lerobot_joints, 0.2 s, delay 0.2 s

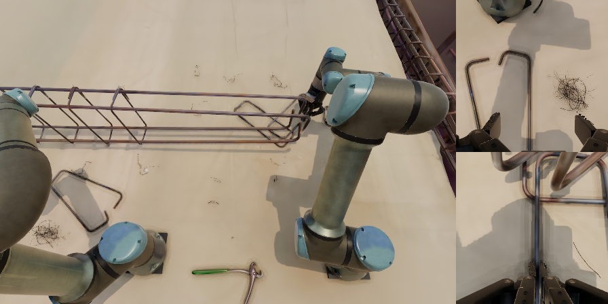R joints 80 -57 93 -113 -83 30, 601 -286 7, -20 17 -97, 65 76 0, 7. L joints 133 -89 109 -88 -90 -7, 174 698 172, -29 -26 -92, -77 64 6, 87. Camera -125 33 956, 49 3 -87, 2 -100 -2
{"right_j1.pos": 80.2, "right_j2.pos": -57.3, "right_j3.pos": 93.3, "right_j4.pos": -113.1, "right_j5.pos": -82.9, "right_j6.pos": 30.3, "right_grip.pos": 8, "left_j1.pos": 133.2, "left_j2.pos": -88.5, "left_j3.pos": 108.7, "left_j4.pos": -87.6, "left_j5.pos": -90.0, "left_j6.pos": -7.1, "left_grip.pos": 99}

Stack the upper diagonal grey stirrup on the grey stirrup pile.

{"right_j1.pos": 81.2, "right_j2.pos": -61.0, "right_j3.pos": 97.8, "right_j4.pos": -119.7, "right_j5.pos": -85.0, "right_j6.pos": 31.7, "right_grip.pos": 0, "left_j1.pos": 133.2, "left_j2.pos": -88.5, "left_j3.pos": 108.7, "left_j4.pos": -87.6, "left_j5.pos": -90.0, "left_j6.pos": -7.1, "left_grip.pos": 100}
